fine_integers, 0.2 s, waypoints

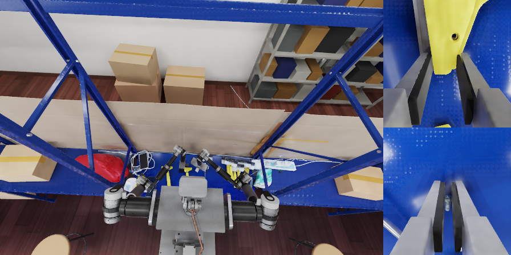R 388 -75 13, 8 -7 -99, 48 88 -2, 4. L 378 85 27, -7 7 -100, -100 5 7, 16. Camera -87 15 1464, 53 0 -85, 4 -100 2
38765,-7515,1281,7476,29549,-677,438,37825,8490,2690,21607,-22677,-1496,1638

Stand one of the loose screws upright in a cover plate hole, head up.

38717,-7502,1768,7479,29554,-708,465,37860,8725,2672,21607,-22700,-1514,1479
